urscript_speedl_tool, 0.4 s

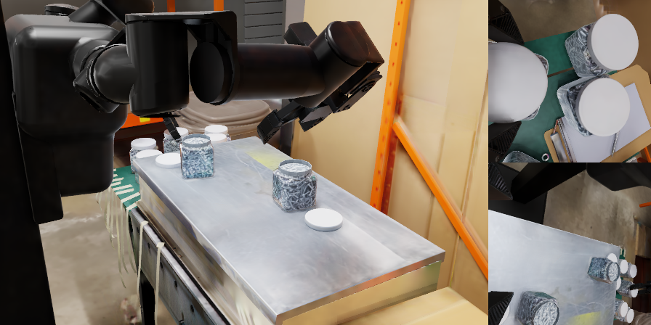R 69 367 990, -43 72 54, 78 0 62, 103. L -251 699 1895, 42 91 6, 15 0 -99, 90. Camera 813, 0 39 92, 100 0 0

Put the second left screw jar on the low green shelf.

speedl(in_tool([0.000, 0.000, 0.000, 0.00, 0.00, 0.00]), a=5) # right
rq_move(0) # right
speedl(in_tool([-0.012, -0.001, 0.028, 0.00, 0.00, 0.00]), a=5) # left
rq_move(77) # left
